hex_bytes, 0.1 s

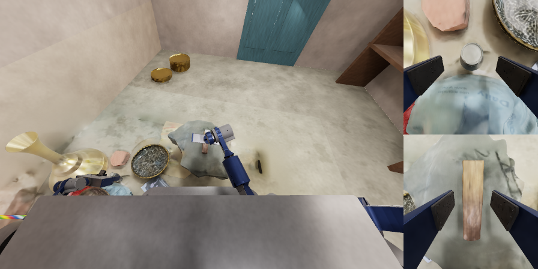R 31 669 446, -1 85 53, 99 6 -8, 57. L -593 873 284, 4 90 43, 99 1 -12, 85. Base. Camera 973, 1 81 59, 100 -1 0

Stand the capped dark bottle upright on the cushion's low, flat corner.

8157FB7DD80880780453980580282E800800800000800800800
